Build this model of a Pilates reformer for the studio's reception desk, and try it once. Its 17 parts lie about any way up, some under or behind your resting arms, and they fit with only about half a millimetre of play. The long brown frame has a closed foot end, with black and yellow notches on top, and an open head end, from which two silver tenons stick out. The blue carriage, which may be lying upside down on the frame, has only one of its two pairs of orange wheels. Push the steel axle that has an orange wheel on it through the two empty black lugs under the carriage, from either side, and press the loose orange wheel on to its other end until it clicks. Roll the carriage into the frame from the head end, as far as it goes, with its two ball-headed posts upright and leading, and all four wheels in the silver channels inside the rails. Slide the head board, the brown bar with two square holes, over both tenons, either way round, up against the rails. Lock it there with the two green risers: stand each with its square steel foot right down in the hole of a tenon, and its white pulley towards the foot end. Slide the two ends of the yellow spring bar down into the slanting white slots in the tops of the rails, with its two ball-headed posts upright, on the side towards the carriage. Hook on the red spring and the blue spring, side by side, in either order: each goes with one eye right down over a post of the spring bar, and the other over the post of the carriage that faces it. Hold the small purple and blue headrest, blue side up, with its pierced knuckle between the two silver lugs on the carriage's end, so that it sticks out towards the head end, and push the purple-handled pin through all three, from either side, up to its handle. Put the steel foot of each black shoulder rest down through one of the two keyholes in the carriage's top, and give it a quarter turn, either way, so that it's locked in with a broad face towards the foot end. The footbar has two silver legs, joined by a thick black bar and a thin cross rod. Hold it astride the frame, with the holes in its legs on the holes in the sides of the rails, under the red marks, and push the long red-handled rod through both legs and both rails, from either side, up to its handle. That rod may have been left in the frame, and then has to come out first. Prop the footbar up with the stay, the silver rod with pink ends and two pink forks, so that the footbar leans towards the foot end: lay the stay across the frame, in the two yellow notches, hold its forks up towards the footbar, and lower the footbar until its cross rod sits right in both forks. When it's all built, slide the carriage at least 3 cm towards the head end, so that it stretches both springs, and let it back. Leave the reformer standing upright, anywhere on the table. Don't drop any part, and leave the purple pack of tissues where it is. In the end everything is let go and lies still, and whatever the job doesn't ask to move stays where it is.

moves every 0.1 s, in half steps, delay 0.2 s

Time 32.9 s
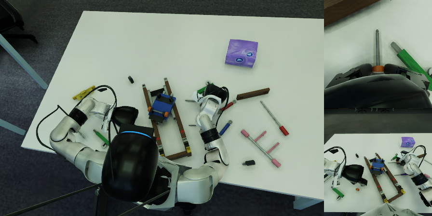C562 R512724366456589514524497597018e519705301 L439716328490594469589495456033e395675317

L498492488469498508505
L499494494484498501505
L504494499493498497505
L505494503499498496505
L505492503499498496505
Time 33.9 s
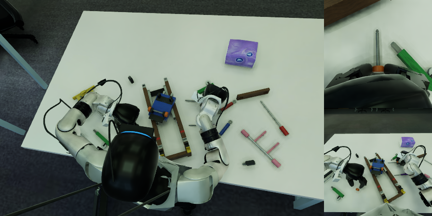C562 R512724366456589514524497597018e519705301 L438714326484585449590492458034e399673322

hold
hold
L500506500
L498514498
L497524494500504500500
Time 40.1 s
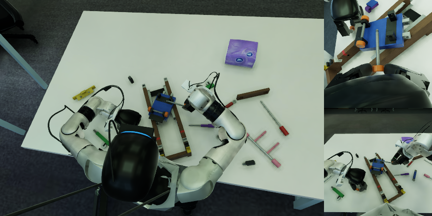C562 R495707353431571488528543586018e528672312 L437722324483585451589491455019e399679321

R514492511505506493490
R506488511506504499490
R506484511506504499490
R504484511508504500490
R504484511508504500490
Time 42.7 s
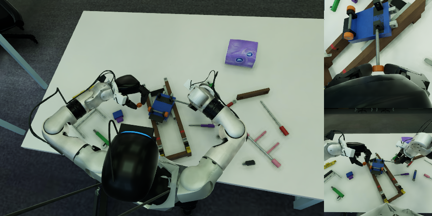C562 R500708355438578492536538585018e528669312 L460693353536585462582490556019e399660319

L536536570507422497490
L529544564509432496490
L516538550510450498490e541544535
L510520543510464498490e531538523
L504496532511480496490
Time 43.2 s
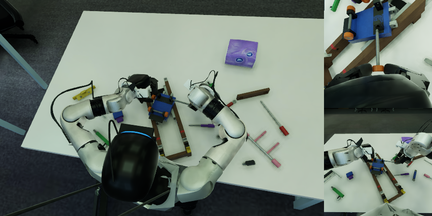C562 R500708355438578492536538585018e528669312 L469703366550585482547490587019e407664328

L501480526514490497490
L501476518512496498490
L503478514510498498490
L503478514509498496490
L505478513511500496490
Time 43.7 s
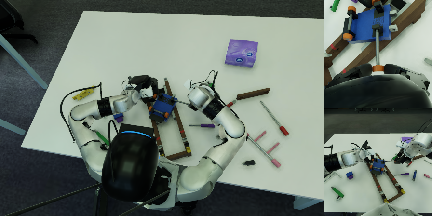C562 R500708355438578492536538585018e528669312 L469707369551585488537490592019e411669331

L504482511510500498490
L502488508506500499490
L501494504
hold
hold
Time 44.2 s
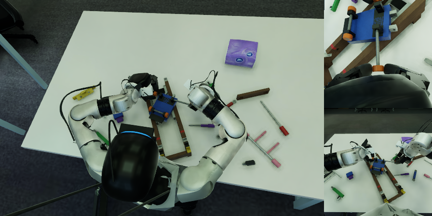C562 R500708355438578492536538585018e528669312 L469704371552585492536486592019e411668331

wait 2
R502500498500504500490 L502500500500502500490
R501498494500506500490 L504500499500506500490
R502498487498510502490 L506500501498510500490
R501498485496510503490 L508502500498512500490
R500498488496508503490 L506502501498510500490
R498498490498506502490 L506502499498508500490
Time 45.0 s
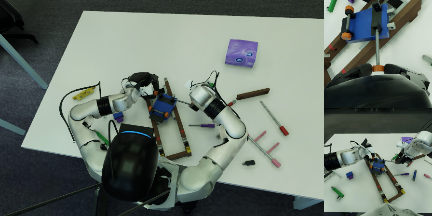C562 R501707354438579496541537583018e529669312 L470704371553584490540485590019e411668331

R498502492 L504502497
R497502494e502490498
R497502496e500490498 L502502498
R497502496
R497504496
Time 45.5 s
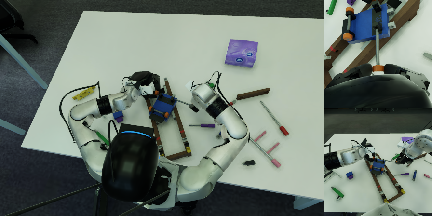C562 R501707353438578498543536582018e529668311 L471704371553584488543486589019e411668331

R497502496
hold
hold
hold
hold
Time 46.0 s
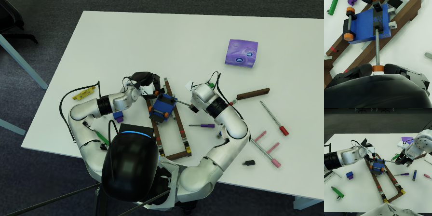C562 R501707353437578497543538582018e529667311 L471704371552584488543486589019e411668331

hold
R500500502 L504500497
R497500505 L507500497
R495500507 L509500494
R493498507504500497490 L509500494500500498490
R497496507e496480501 L506500497
R497494505e498480498 L504498497
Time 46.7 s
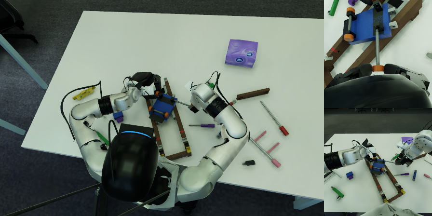C562 R500708353437578497543538582018e529667311 L472705370552585488543486589019e412668331

R496498501
R496504499
R496500499
hold
hold
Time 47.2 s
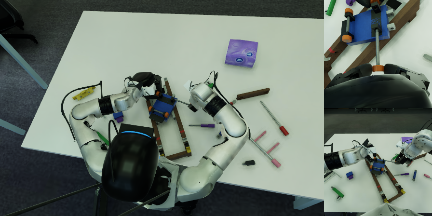C562 R500707354438579498544536582018e528665312 L472704370552584488543486589019e412668331

R498498502
hold
R496500503
R494500503
R493500503e494478501
R494498503e494476501
R496502503
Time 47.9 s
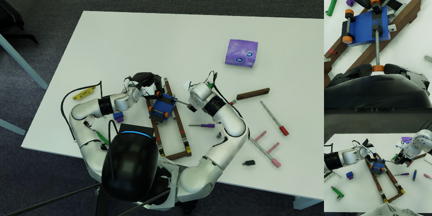C562 R499707354438579498543536582018e528665312 L472704370553584488543486589019e412668331

R494506501
R493502503
R493500503
R491500504
R491500506
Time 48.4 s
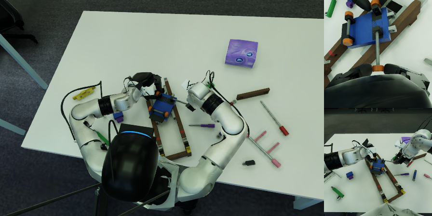C562 R498707355438579498543536582018e527662313 L472704370553584488543486589019e412668331

R487500507
R487500507e487488507
R487500507e485486507
R487500507
R491502506
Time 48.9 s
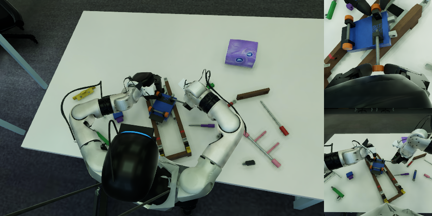C562 R495707356439579498543536583018e524661314 L472704370553584488543486589019e412668331

R491502506
R489500506
R491500506
R489500506
R489500508
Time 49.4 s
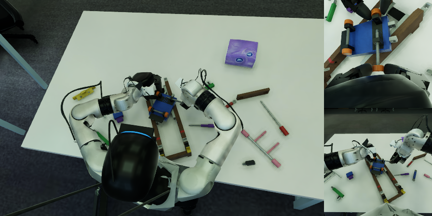C562 R492707357438578498543536583018e522661315 L472704370553584488543486589019e412668331

R489500508
R491500506
R491500506
R491500506
R491498506
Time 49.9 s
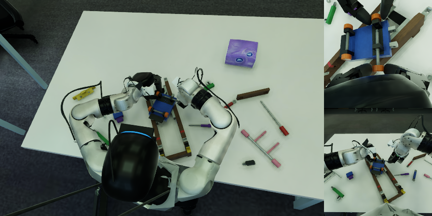C562 R490707358438578498543537583018e520661317 L472704370553584488543486589019e412668331

R495498505
R495500505
R497500505
R497500505
R497500505
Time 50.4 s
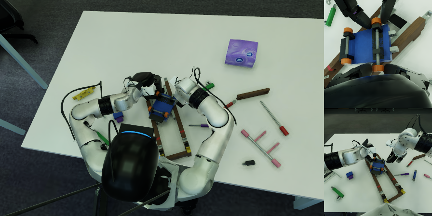C562 R488707359438578498543537582018e518661318 L472704370553584488543486589019e412668331

R497500505
R497498505
R495500505
R493500505
R493500505
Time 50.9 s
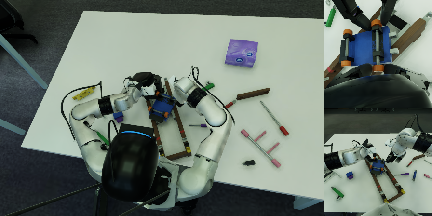C562 R487707359438578497543537582018e517661318 L472704370553584488543486589019e412668331

R495500505
R497500505
hold
hold
hold
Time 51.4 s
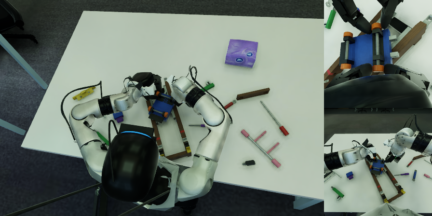C562 R485707360438578498543537582018e515661319 L472704370553584488543486589019e412668331

hold
hold
R498500502 L502500500
R496500503
R496500503
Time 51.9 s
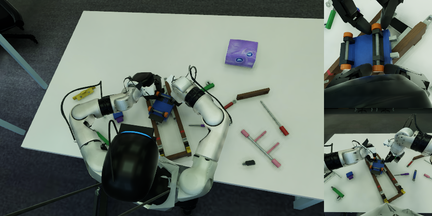C562 R485707360438578497543537582018e515661319 L472704370553584488543486589019e412668331

R495500505
R493500505
R491500506 L504500499
R493500505 L504500499
R493500505 L504500499
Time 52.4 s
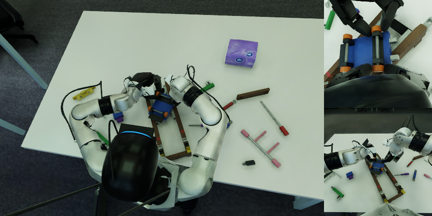C562 R484707361438579498543537582018e513660319 L472704370553584488543486589019e412668331

R491500506 L506500497
R489500506 L507500497
R487500507 L509500494
R487500505 L509498494
R487500505 L509498492
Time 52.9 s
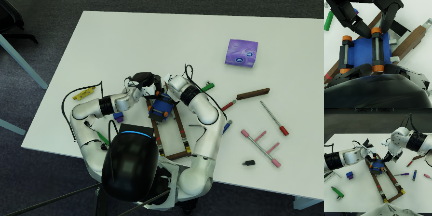C562 R483707362440580497545536582018e511660320 L472705371552585490542486590019e412669331

R487500505 L511498492
R488500502 L511498492
R500500500500500500490 L500500500500500500490
hold
hold
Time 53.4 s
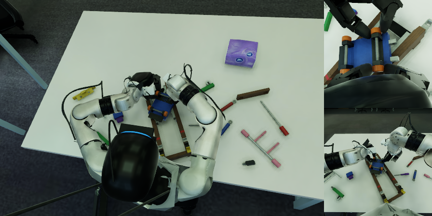C562 R483707362440580498545536582018e510660320 L472705371552585490541485590019e412669331

hold
R496500501 L504500497
R496500501 L506500497
R494500503 L507500497
R493500503 L507500497
R493500503 L507500497
R491500504 L509500494
R491500504 L509500494
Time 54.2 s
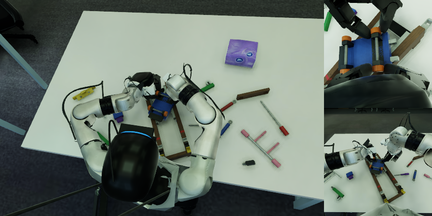C562 R483707362440580497546537581018e510660320 L472705371552585491540485591019e412669332

R491500504 L511500494
R489500504 L513500491
R489500504 L513500491
R489500504 L513500491
R489500504 L513500491
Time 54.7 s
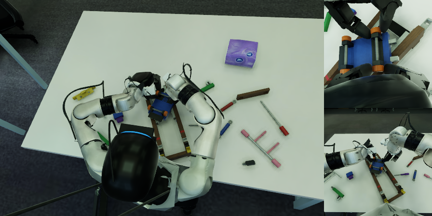C562 R483707362441581497546537581018e509660320 L472705372551585492539485591019e413669332

R491500504 L513500491
R489500504 L513500491
R489500504 L513500491
R489500504 L513500491
R491500504 L513500491
R489500504 L513500491
R489500504 L513500491
R489500504 L513500491
R492500502 L507500493
R496500501 L503500495
R498500498 L500500498498506498490
R502500498 L498500498
R500500498501500504521
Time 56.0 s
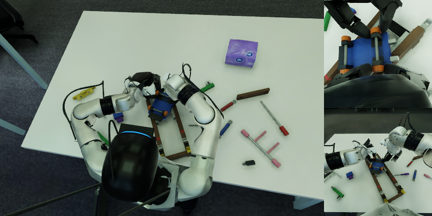C562 R483707362441581498546536581018e509660320 L472705371552585491539485591019e413669332

R500500498500500502521
R498500500500500502517 L496502503
R501502496498500500511 L491502506
R504504497498500500508 L489502508503496504490
R502504498498500500507 L491502506
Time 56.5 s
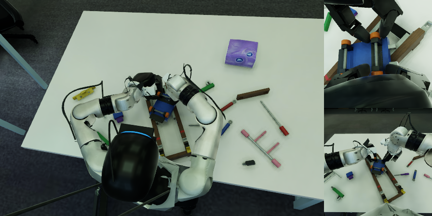C562 R483707363440580498545535582025e510660320 L473704370553584487543486589019e412669331

R504502497498502500506 L493500505
R504500499500502500505 L494500503
R502500500500500500505 L496500503
R500502498498500500505
R500502498498500500505
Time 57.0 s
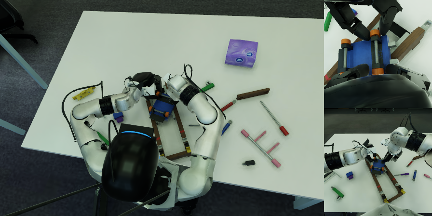C562 R483707362440580498545536582027e511660320 L472705370552585489542486590019e412668331

R502500500500500498505
R500500500500500498505
R508492500500500500505
R515482501502500500505
R525470503502500498505
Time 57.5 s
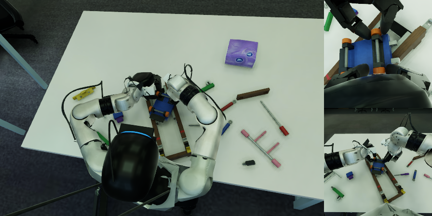C562 R483707362439579497545537581027e511660320 L472705371552585489542486590019e412668331

R527464503502498498505
R527470503502500498505
R523480502502500498505
R510490500502500498505
R506492501502500498505
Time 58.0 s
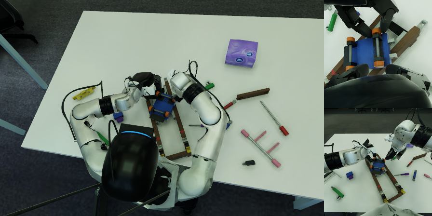C562 R487701362438579497544538581027e513657318 L472705371552585489542486590019e412668331

R504494501502500498505
R502496502502500498505
R503496504502500498505
R503496504502500498505
R503496504502500498505
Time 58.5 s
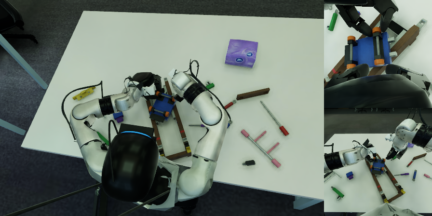C562 R488701362439579497545537581027e513656318 L472705371552585489542486590019e412668331

R502498502502500500505
R500500500502500500505
R500500500500500500505
R496500499498500502505
R495500497498500502505
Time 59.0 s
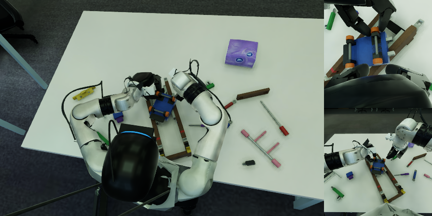C562 R489700363441581499546535582027e513656318 L472705371552585489542486590019e412668331

R498500500500500500505
R500500498500500500505
R500500498500500500505
R500500498500500500505
R500502500500500500505
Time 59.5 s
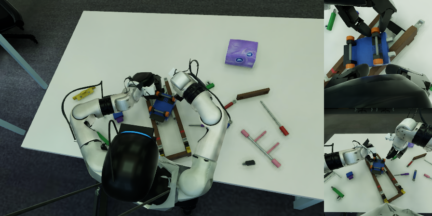C562 R488700362440580498545536582027e513656318 L472705371552585489542486590019e412668331

R500502500500500500505
R500502500500500500505
R502506498498500500476
R502510498500500500476
R503518493500500500484
